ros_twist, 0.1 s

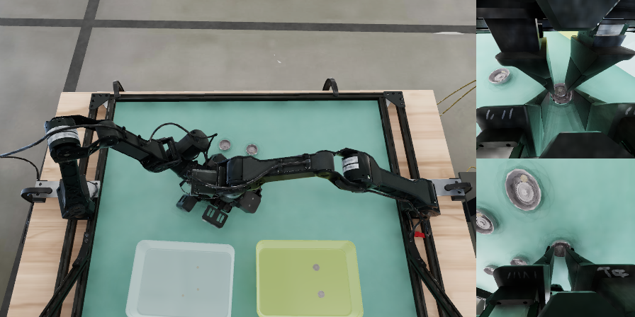R 31 67 22, 13 19 -97, -89 45 -3, 16. L 33 76 13, -44 -69 -58, -85 53 2, 35. Camera -300 12 1017, 41 1 -91, 0 -100 -1

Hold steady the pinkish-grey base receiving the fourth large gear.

right_twist: {linear: {x: 0.004, y: 0.001, z: 0.006}, angular: {x: -0.02, y: 0.02, z: 0.00}}
right_gripper: {position: 0.028}
left_twist: {linear: {x: 0.000, y: 0.000, z: 0.000}, angular: {x: 0.00, y: 0.00, z: 0.00}}
left_gripper: {position: 0.025}
